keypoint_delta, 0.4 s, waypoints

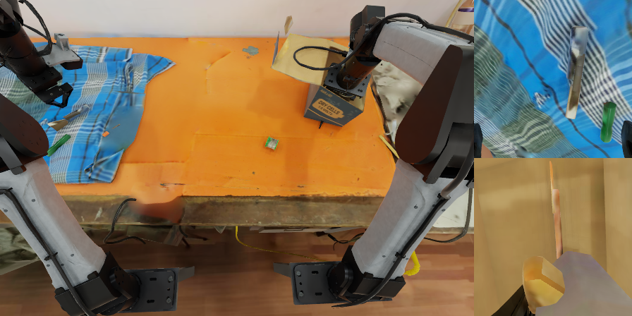R 294 502 434, 8 96 27, 93 2 -38, 31. L -475 443 388, -32 95 8, 74 30 -60, 98. Camera 567, 1 91 41, 100 -2 0

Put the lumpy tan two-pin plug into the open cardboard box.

R501523503531502482473500505 L500500500503501497497499502
